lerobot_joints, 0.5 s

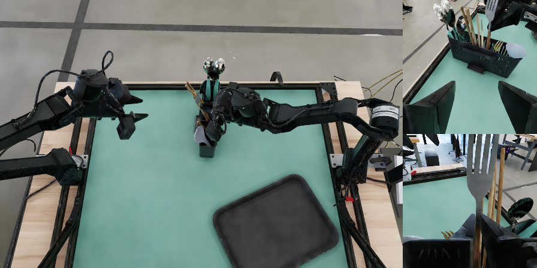R joints -18 100 58 19 9 -1, 182 13 183, 43 81 -39, 90 -43 8, 6. L joints 40 53 41 -26 14 10, 156 206 221, 30 -75 -58, -93 -38 1, 50. Camera -298 21 1016, 42 0 -91, 0 -100 -1
{"right_j1.pos": -18.2, "right_j2.pos": 100.0, "right_j3.pos": 58.5, "right_j4.pos": 18.6, "right_j5.pos": 8.9, "right_j6.pos": -0.7, "right_grip.pos": 8, "left_j1.pos": 39.8, "left_j2.pos": 52.8, "left_j3.pos": 41.5, "left_j4.pos": -25.9, "left_j5.pos": 14.1, "left_j6.pos": 9.8, "left_grip.pos": 63}

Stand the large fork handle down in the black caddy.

{"right_j1.pos": -18.2, "right_j2.pos": 103.4, "right_j3.pos": 54.7, "right_j4.pos": 25.6, "right_j5.pos": 8.7, "right_j6.pos": -1.0, "right_grip.pos": 0, "left_j1.pos": 39.8, "left_j2.pos": 52.8, "left_j3.pos": 41.5, "left_j4.pos": -25.9, "left_j5.pos": 14.1, "left_j6.pos": 9.8, "left_grip.pos": 63}
